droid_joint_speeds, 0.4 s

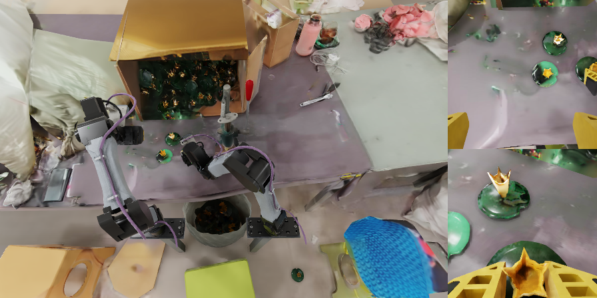R joints 52 115 53 27 17 10, 342 127 50, 72 44 -54, 53 -85 2, 24. L joints 24 72 84 -73 12 21, 269 312 285, 52 0 -85, 1 -100 0, 76. Camera -192 -19 1002, 49 -2 -87, -1 -100 1

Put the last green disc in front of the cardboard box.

[-0.02, 0.13, 0.05, 0.08, -0.03, -0.01, 1.00, 0.00, 0.00, 0.00, 0.00, 0.00, 0.00, 0.19]
